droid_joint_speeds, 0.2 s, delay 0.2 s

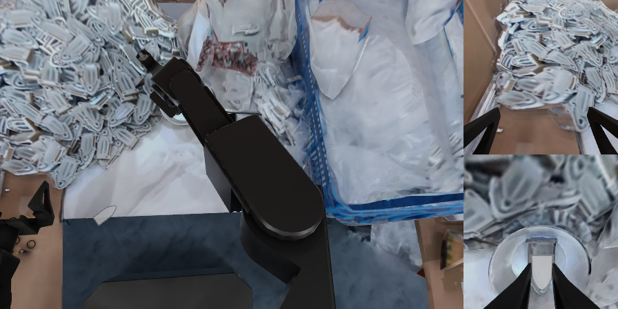R joints -71 9 91 -35 -69 12 57, 646 -116 56, 27 3 -96, 65 -74 15, 23. L joints -4 -5 0 104 4 1 -31, 451 220 71, 94 -2 -35, -2 -100 -1, 99. Camera 326 -181 685, 27 -7 -96, -8 -100 5

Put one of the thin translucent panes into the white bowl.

[0.01, -0.01, 0.00, 0.02, 0.00, 0.01, -0.01, 0.65, 0.00, 0.00, 0.00, 0.00, 0.00, 0.00, 0.00, 0.00]
